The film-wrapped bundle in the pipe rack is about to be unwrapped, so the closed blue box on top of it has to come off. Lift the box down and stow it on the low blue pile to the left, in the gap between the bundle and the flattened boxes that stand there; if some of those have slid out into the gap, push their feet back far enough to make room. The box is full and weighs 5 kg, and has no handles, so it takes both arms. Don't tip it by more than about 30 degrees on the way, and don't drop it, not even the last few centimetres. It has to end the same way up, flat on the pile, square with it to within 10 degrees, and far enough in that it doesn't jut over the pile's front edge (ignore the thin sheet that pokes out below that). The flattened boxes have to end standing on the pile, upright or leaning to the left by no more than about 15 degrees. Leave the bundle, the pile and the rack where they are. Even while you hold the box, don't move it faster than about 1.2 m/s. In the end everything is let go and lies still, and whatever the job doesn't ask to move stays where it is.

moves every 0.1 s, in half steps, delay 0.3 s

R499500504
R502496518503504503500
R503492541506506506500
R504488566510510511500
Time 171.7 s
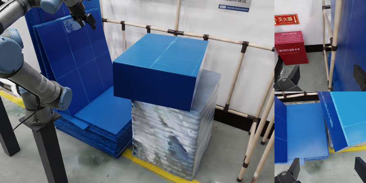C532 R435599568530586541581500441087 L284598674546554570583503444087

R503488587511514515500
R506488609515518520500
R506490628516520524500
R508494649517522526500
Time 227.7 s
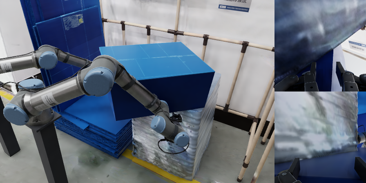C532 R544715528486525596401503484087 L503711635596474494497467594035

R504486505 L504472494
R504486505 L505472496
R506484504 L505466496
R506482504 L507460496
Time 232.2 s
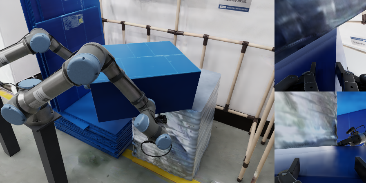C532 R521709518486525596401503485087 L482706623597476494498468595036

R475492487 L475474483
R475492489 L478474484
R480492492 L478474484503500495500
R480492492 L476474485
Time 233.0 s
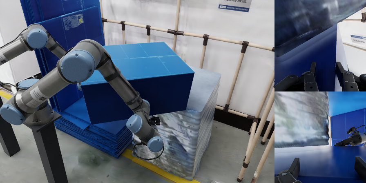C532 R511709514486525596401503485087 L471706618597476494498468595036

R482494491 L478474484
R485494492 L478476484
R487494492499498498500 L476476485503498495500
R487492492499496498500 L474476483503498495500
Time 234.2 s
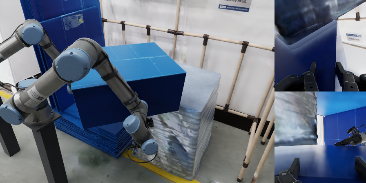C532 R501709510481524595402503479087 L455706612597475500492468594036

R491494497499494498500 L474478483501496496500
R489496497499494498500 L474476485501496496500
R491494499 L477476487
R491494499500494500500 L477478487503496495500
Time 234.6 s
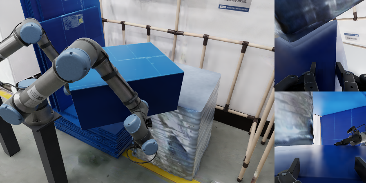C532 R499709509477524594403503476087 L449706609597475503489467594036

R492494502 L475478487503494495500
R492494502500494500500 L473478488503494495500
R491496505500494500500 L474478490503494495500
R490494503501492497500 L473478488503496495500
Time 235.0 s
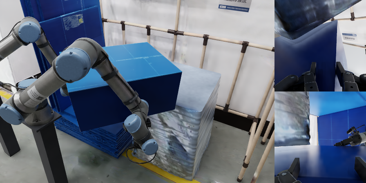C532 R497709509475524594404503473087 L444706607597475505487468594036

R491496505501494497500 L473480488501494496500
R490498503500494500500 L475478489501494496500
R492498509500494500500 L476478491503494495500
R491498511500492500500 L475478493503494495500
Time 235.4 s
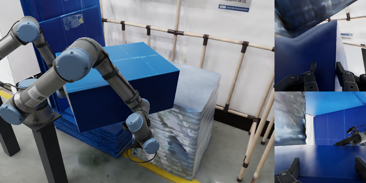C532 R495709509471524593405503469087 L438706606596475509483467593036

R492498515500492500500 L473480494503494495500
R492498515500494500500 L472480492501494496500
R492498515500494500500 L473480494503494495500
R490496516500492500500 L470480493503494495500
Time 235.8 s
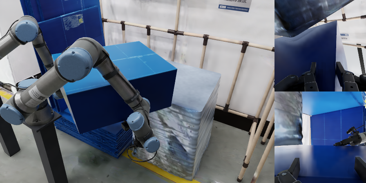C532 R493709511467524591406504465087 L433706605596475514478467592036

R492496513500492500500 L475478493503494495500
R493496517500492500500 L474478498501494496500
R492498521500494500500 L475478502501494496500
R492496528500492500500 L472480505501494496500
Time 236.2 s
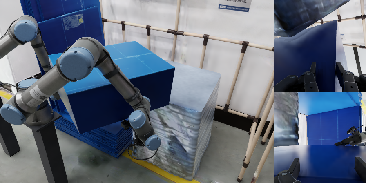C532 R491709513463524590408503461087 L427706605595475518474467591036

R492496528500492500500 L472480505503494495500
R492494528500492500500 L474480504503494495500
R492496528500494500500 L473480507503494495500
R492496526500494500500 L477480505501494496500
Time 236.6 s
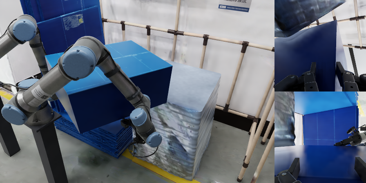C532 R490710517459524588410503457087 L421706605594476522470467590036

R492494528502494499500 L477480505503494495500
R493492530500492500500 L477478507503494495500
R491492532500492500500 L473480509503494497500
R491492532500492500500 L474480511501494497500
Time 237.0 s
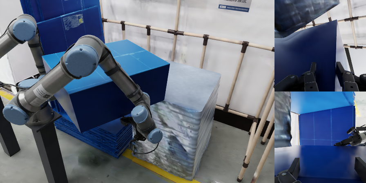C532 R488710522455524586412503453087 L416706607593475527466467588036

R491492532501494497500 L474480511501494496500
R491492532501494497500 L474478511503494495500
R491492530500494500500 L476480510503496495500
R491492530500494500500 L478482509503496495500
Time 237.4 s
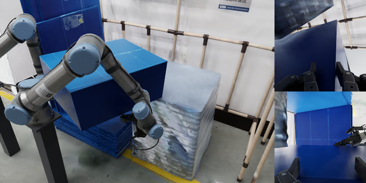C532 R486710527451524584414503449087 L410706609592476531462467587036

R488490529500494500500 L478478509501494496500
R489490531499494498500 L473480509501494496500
R489490531500494500500 L471480509501494497500
R489490531500494500500 L473480509503496495500
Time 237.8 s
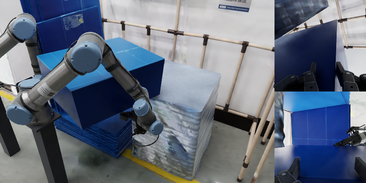C532 R484709533448524582416503445087 L405706611591475534459467585036

R487490532502494499500 L473480509501494496500
R488490529500494500500 L476480510503494495500
R488492529500494500500 L475482506501494497500
R488490527500494500500 L475478506503496495500
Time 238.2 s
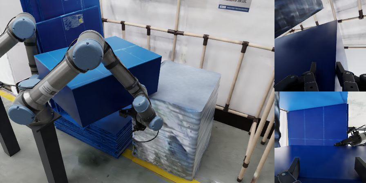C532 R482709538444524580419503442087 L400705613589475538456467583036

R484490528501494497500 L472480505501494496500
R484488528501494497500 L473478507503494495500
R484490528500494500500 L472482505501494497500
R486490530500494500500 L472478505503496495500
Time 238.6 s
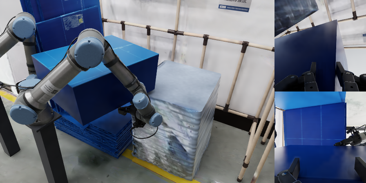C532 R480708543441524577421503439087 L394704615588475541452467581036

R488490527500494500500 L475478506503496495500
R485490526 L474480504503496495500
R483490526500494500500 L472484503501494497500
R481490527500494500500 L470484504501494497500
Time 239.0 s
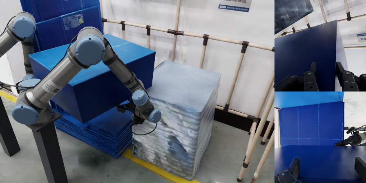C532 R477707548438524575423503436087 L389703616586475545449467579036

R484490528500492500500 L472484503501494497500
R483490526500494500500 L473482502503496495500
R483492526500494500500 L472482503501494496500
R483492525500494500500 L473484502503496495500
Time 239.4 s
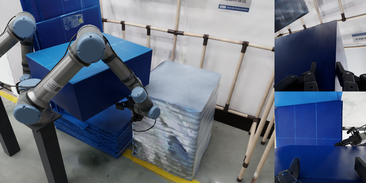C532 R474706552436524572426503433087 L383703617584476548446466577036

R485494526502494499500 L473488502501494497500
R483496526502494499500 L473486500503494495500
R481498527502494499500 L468492500501494497500
R481498527500494500500 L468492500501494496500
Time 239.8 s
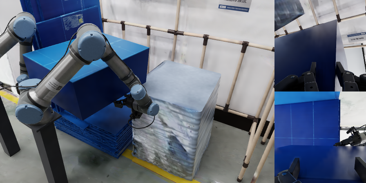C532 R470706557433524570429503430087 L377702618582475551443467575036

R483498526500492500500 L470492499501494497500
R484498528500492500500 L470492499501494496500
R485498524500494500500 L474492498503494497500
R484506522500494500500 L476500497501494497500
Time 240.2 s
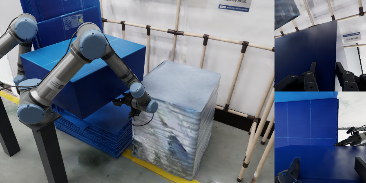C532 R467706561430524567432503427087 L371702618580475555440467573036

R486512521500494500500 L478504497501494497500
R487516523502494499500 L475510495501496497500
R486518521500494500500 L477510495503496495500
R486518521500494500500 L477510495501494497500
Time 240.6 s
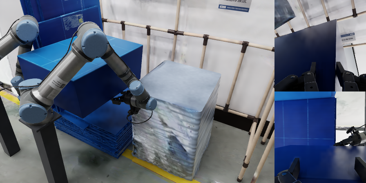C532 R464707565427524564435503424087 L366703619577475558436466570036

R486518521500494500500 L478510497501494497500
R487514519 L480506496
R490518514500496500500 L486512496501498496500
R493524511 L492516496
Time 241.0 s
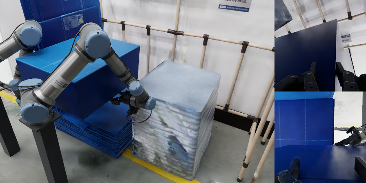C532 R461711569424524561438503422087 L361707618575475561434466567036

R497530509500496500500 L494522496
R496530508 L494520496503498497500
R496528508 L494520496
R496528506 L495520497
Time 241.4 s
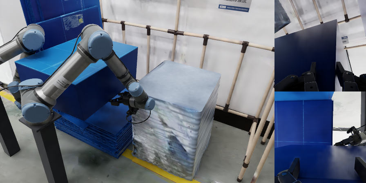C532 R460715571423524559440503420087 L358711618573475563432467566036

R494526508500498500500 L495520497
R497526505 L499520496
R499528504 L501520497
R500530500 L503522497
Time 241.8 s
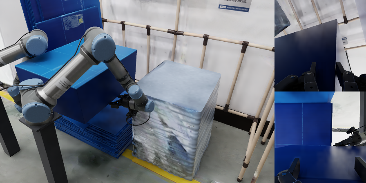C532 R459721572422524558441503419087 L357717617573475564432466564036

R500530500 L503522497
R500530500 L503522497
R500530500 L503522497
R500528500 L503520497
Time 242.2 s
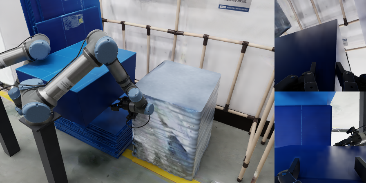C532 R458726573422524558441503419087 L356723617573475564431466564036

R500528500 L503520497
R500530500 L504520499
R502532499 L506522498
R502530499 L506522498
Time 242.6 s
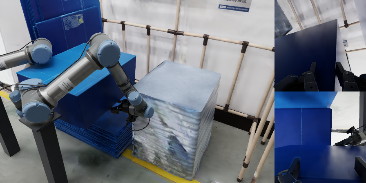C532 R458732573422524558441503419087 L356729617573475564431466564036

R501530497 L505522496
R501530497 L505522496
R501528497 L505520496
R502528499 L506518498
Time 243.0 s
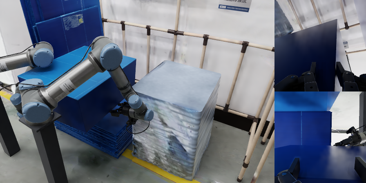C532 R458738573422524557441503419087 L356734617573475564431466564036

R502528499 L506520498
R504532499 L508522498
R501530497 L507522496
R501532497 L505522496
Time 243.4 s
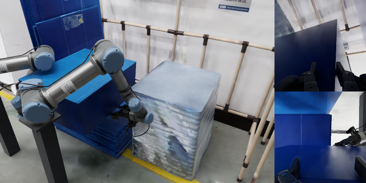C532 R458744572422524557441503419087 L356740617573475564431466564036

R501530497 L505524496
R504528499 L508522498
R504528499 L507520496
R502530499 L505522496
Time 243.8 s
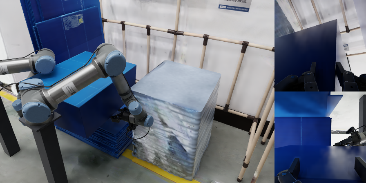C532 R458750572422524557441503419087 L356746617573474564431466564036

R502532499 L505524496
R503530501 L505524496
R504530501 L507524496
R503530501 L505524496
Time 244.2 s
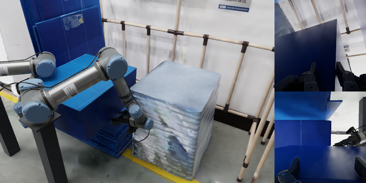C532 R459755572422524557442503419087 L357751617573474564431466564036

R504528501 L507522496
R503528501 L505522496
R504528501 L506522494499500498500
R503530501 L504524494
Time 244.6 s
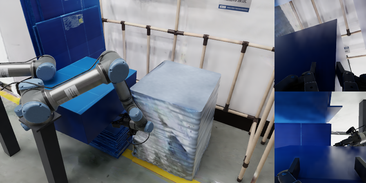C532 R459761572422524557442503419087 L357757617572474564431466564036

R504530501 L506524494
R504532501 L505524496
R504530501 L507524496501500497500
R504528501 L505522496
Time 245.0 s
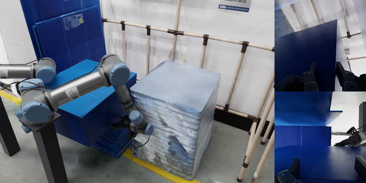C532 R459767572422524557442503419087 L357763616572475564431466564036

R504528501500498500500 L507522496
R504530501 L507522496501500497500
R505530503 L507524496
R503530503 L507526496
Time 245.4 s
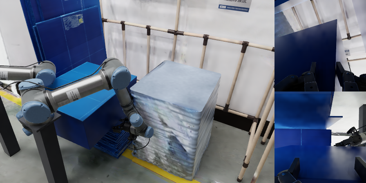C532 R460773572422524557442503419087 L357769616572475565431466564036

R505530503 L506524494501500496500
R505528503 L506522494
R504524501500498500500 L506520494
R503516501 L506512498
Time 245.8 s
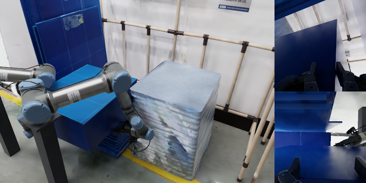C532 R461779572421524557442503418087 L358775615572475565430466563036

R503514501 L507510496501500497500
R503514501 L508508498
R504518501 L508510498
R504516501 L508508498
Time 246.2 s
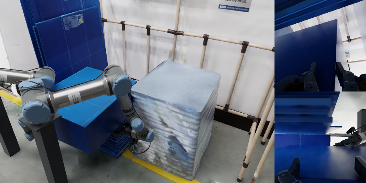C532 R461783572421524556443503418087 L358779615571474565430467563036

R504514501 L507508496
R504512501 L507506496
R503510501 L507506496501500497500
R503508501 L508502498
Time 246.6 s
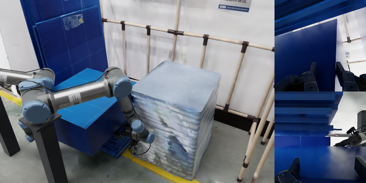C532 R462786572421524556443503418087 L358782614571474566430467563036

R502508499 L508502498
R502508499 L507500496
R502506499 L507500496
R503506501 L507500496
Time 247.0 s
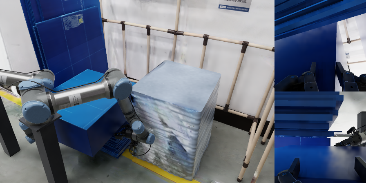C532 R462789572421524556443503418087 L359785614571474566429466562036

R503504501 L508498498
R503504501 L508498498
R503502501500498500500 L508496498
R503504501 L508498498
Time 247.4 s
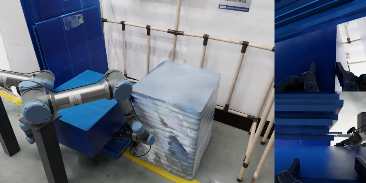C532 R462790572421524556443503418087 L359786614570474566429466562036

R502504499 L507498496
R500504500 L505498496
R500502500 L505496496
R503502501 L508496498
